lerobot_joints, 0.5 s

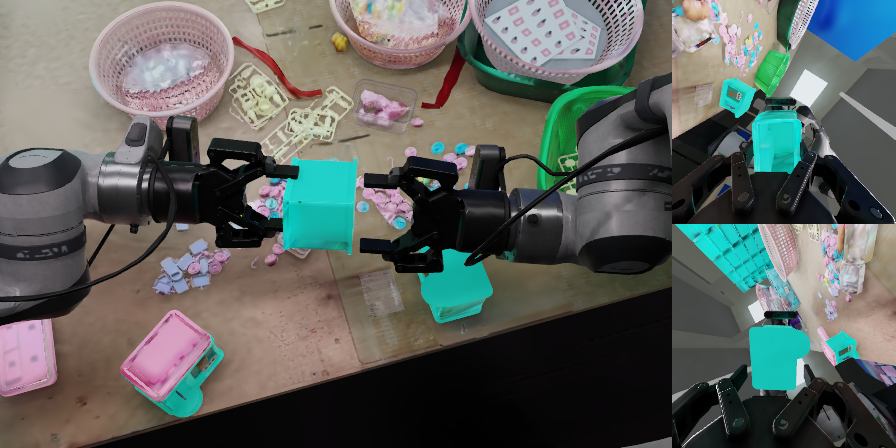R joints -20 7 5 -158 95 92 -46, 404 -129 222, 35 94 0, -46 18 -87, 88. L joints 45 56 -62 -120 -48 120 15, 447 -59 215, -34 -94 0, 47 -17 87, 72. Camera 67 -2 955, 41 -12 -90, -27 -96 0
{"right_j1.pos": -19.9, "right_j2.pos": 6.9, "right_j3.pos": 5.1, "right_j4.pos": -158.5, "right_j5.pos": 95.2, "right_j6.pos": 91.6, "right_j7.pos": -46.5, "right_grip.pos": 100, "left_j1.pos": 44.8, "left_j2.pos": 56.4, "left_j3.pos": -61.7, "left_j4.pos": -120.1, "left_j5.pos": -47.6, "left_j6.pos": 119.6, "left_j7.pos": 14.6, "left_grip.pos": 81}

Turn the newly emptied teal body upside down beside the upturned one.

{"right_j1.pos": -19.6, "right_j2.pos": 6.7, "right_j3.pos": 5.2, "right_j4.pos": -158.3, "right_j5.pos": 95.3, "right_j6.pos": 91.6, "right_j7.pos": -45.7, "right_grip.pos": 100, "left_j1.pos": 44.9, "left_j2.pos": 56.5, "left_j3.pos": -62.0, "left_j4.pos": -120.1, "left_j5.pos": -47.9, "left_j6.pos": 119.6, "left_j7.pos": 14.6, "left_grip.pos": 36}
